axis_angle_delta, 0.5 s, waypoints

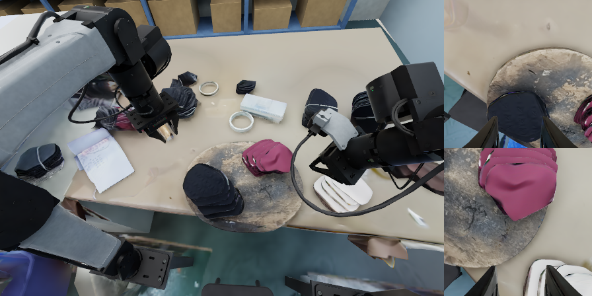R 272 -159 170, 26 35 -90, 79 -62 -2, 37. L 295 210 188, -4 -8 -100, 77 -64 2, 33. Camera 52 0 550, 51 15 -85, 16 -98 -8

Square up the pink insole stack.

right position: 1.2 2.5 0.3; rotation: 0.20 -0.17 0.97 8.1; gripper: 3.6
left position: -0.8 -2.1 0.0; rotation: -0.39 0.39 0.83 9.8; gripper: 3.2
